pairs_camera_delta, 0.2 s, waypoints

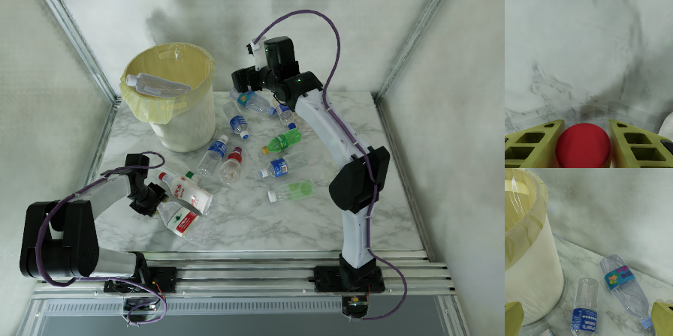R -5 -283 784, -46 -42 78, 86 -41 29, 86. L -315 127 890, 8 40 91, 57 -77 28, 28. Camera 851, 1 -51 -86

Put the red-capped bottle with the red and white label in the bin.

R: position x=+49 y=+26 z=+93 rotation rx=-10.5 ry=+6.8 rz=-1.9 grip=-1 | L: position x=+0 y=-9 z=-6 rotation rx=+1.0 ry=+0.2 rz=+0.2 grip=-28
